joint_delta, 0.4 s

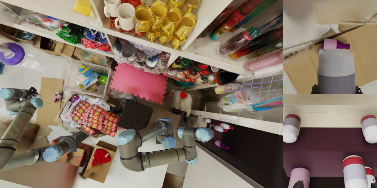R joints 4 -138 140 -132 -106 19, 79 -787 703, -23 -63 -75, 94 -34 0, 74. L joints 96 -75 114 -134 -79 -50, 506 716 477, 4 21 -98, -84 53 8, 38. Camera 372 -226 1601, 6 -5 -100, -8 -100 4

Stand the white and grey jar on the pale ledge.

L442387542560546329462
